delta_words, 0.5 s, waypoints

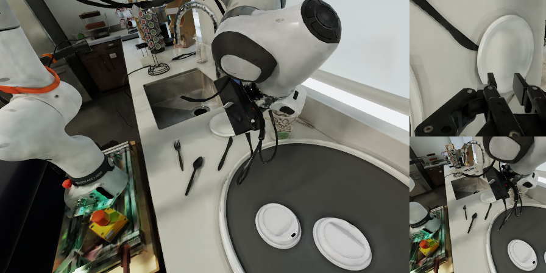R 66 341 437, -24 82 51, -24 -56 79, 27. Camera 435, -10 67 73, 99 15 0

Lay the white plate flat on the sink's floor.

R right 5 down 33 away 2 tipaway 7 ccw 6 tipright 1 close 1
